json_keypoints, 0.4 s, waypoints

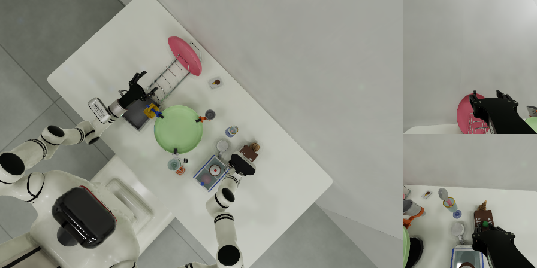R 476 -251 84, 49 1 -87, 5 -100 2, 29. L 447 217 212, 94 -17 29, -18 -98 1, 67. Camera 368 -105 1354, 6 4 -100, 68 -73 1
{"right": {"points": [417.6, -252.5, 188.2, 475.4, -227.1, 83.3, 477.6, -275.5, 84.1]}, "left": {"points": [333.8, 236.8, 177.4, 439.0, 173.8, 212.9, 454.5, 259.8, 212.1]}}

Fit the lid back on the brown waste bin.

{"right": {"points": [411.1, -255.7, 206.2, 469.7, -230.8, 101.5, 471.8, -280.0, 102.6]}}
